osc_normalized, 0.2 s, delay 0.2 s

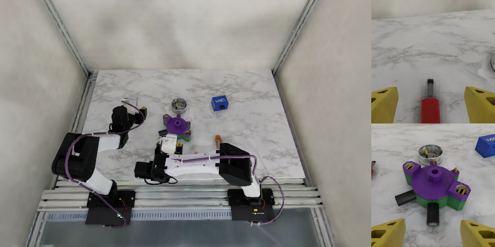R 199 43 142, 89 -13 -43, -15 -99 0, 51. L 414 219 111, 91 -19 -36, -21 -98 0, 60. Camera -171 -4 943, 51 -2 -86, -1 -100 1

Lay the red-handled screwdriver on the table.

[0.000, 0.000, 0.000, 0.000, 0.000, 0.000, -0.12, 0.001, 0.001, 0.009, 0.000, -0.005, 0.000, -0.29]
